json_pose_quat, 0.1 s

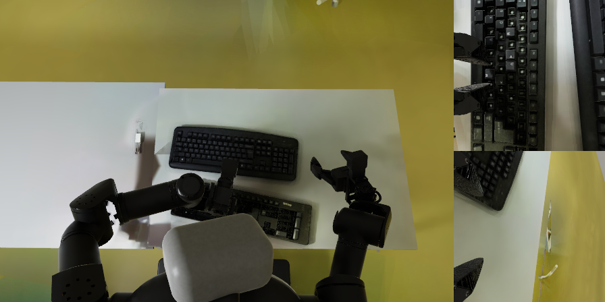R 479 -343 121, 77 21 -59, 25 -97 -2, 92. L 288 -2 39, -1 -1 -100, -21 -98 1, 28. Camera 69 -24 1301, 33 1 -94, 1 -100 -1
{"right": {"position": [0.479, -0.343, 0.121], "rotation": [0.067, -0.887, -0.107, -0.445], "gripper": 0.092}, "left": {"position": [0.288, -0.002, 0.039], "rotation": [0.004, 0.995, -0.103, -0.003], "gripper": 0.028}}

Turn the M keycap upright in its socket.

{"left": {"position": [0.289, -0.002, 0.034], "rotation": [0.000, 0.994, -0.106, 0.000], "gripper": 0.027}}
